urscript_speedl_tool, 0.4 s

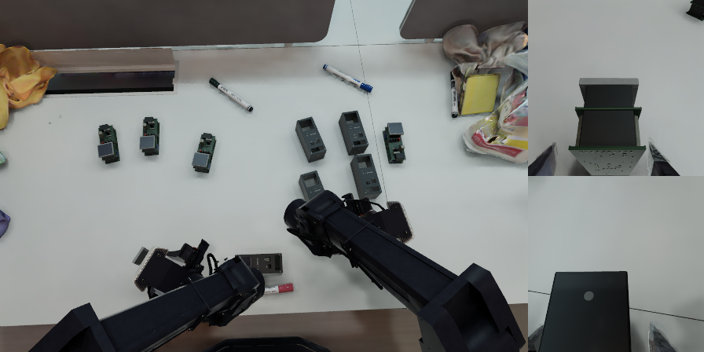R 247 687 152, 80 58 18, 22 1 -98, 63. L -204 696 84, -77 50 40, 46 0 89, 58. Camera 756, 1 93 38, 100 -1 0

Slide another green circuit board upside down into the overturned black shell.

speedl(in_tool([0.000, 0.000, 0.000, 0.00, 0.00, 0.01]), a=5) # right
rq_move(82) # right
speedl(in_tool([0.000, 0.000, 0.000, 0.00, 0.00, 0.01]), a=5) # left
rq_move(87) # left
